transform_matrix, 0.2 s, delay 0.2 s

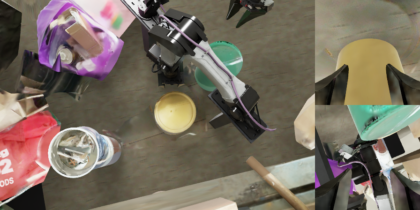R -259 -26 290, 61 23 -76, 12 92 38, 53. L 58 -23 117, -5 -2 -100, -79 61 3, 54. Camera 288 155 1320, -10 -12 -99, -76 65 0
right matrix: -0.780 0.122 0.614 -0.259 0.325 0.917 0.231 -0.026 -0.535 0.380 -0.755 0.290; gripper: 0.053
left matrix: -0.605 -0.795 -0.054 0.058 -0.795 0.606 -0.019 -0.023 0.048 0.031 -0.998 0.117; gripper: 0.054

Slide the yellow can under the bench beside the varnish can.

right matrix: -0.780 0.122 0.614 -0.259 0.326 0.917 0.231 -0.027 -0.535 0.380 -0.755 0.290
left matrix: -0.640 -0.765 0.074 0.067 -0.763 0.644 0.057 0.000 -0.091 -0.020 -0.996 0.109; gripper: 0.053
